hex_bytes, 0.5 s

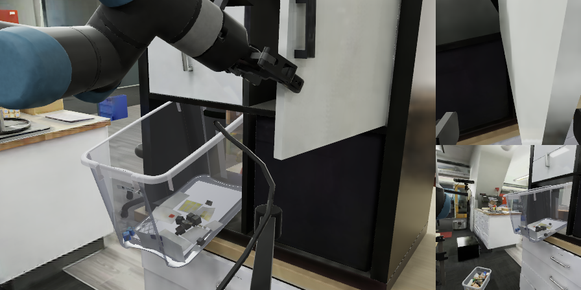R 91 98 679, 71 50 50, 58 0 -82, 85. Camera 570, 0 28 96, 100 0 0

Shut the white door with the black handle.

7EE6A18018097FF7FC001
